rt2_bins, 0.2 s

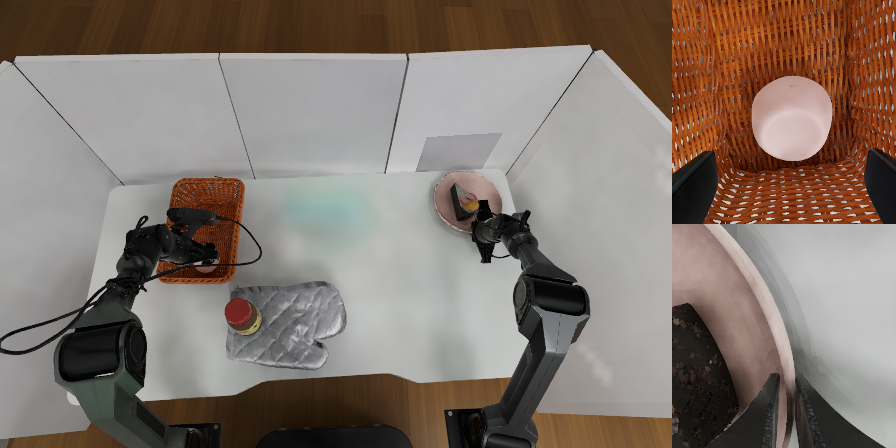R 487 -403 23, 42 0 -91, -91 -1 -42, 7. L 412 334 107, 21 -3 -98, -16 -99 0, 82. Camera 66 9 1006, 42 -3 -91, -4 -100 1

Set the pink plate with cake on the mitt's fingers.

0 127 127 130 128 128 128 255 128 128 128 128 128 128 44
